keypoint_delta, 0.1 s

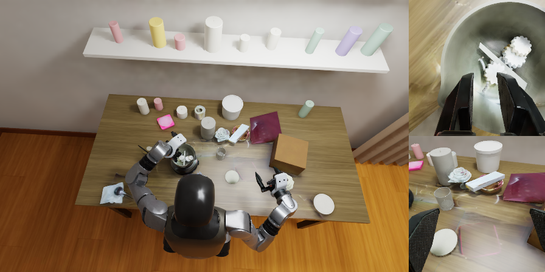R 278 957 333, -32 26 91, 95 7 32, 82. L -103 1025 449, 34 89 29, 66 -1 -76, 20. Camera 1149, 1 88 47, 100 -2 0

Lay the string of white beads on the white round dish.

R500500500 L502500498505499496499500503
